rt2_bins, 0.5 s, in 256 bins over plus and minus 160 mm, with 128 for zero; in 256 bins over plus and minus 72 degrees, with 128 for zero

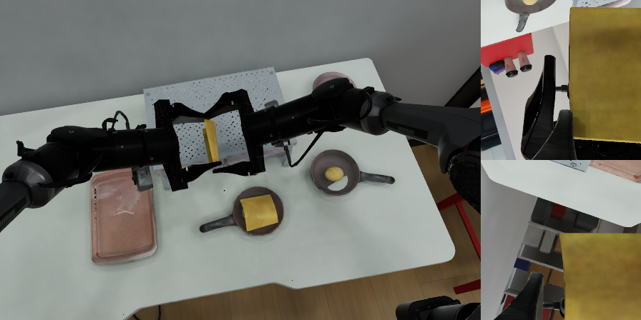R 371 15 275, 13 85 -51, -95 -4 -31, 95. L 359 28 306, 21 -83 -51, 95 5 32, 74. Camera 63 28 859, 41 -8 -91, -19 -98 0

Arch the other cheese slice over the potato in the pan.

0 129 129 129 128 127 128 61 128 128 128 128 128 128 77
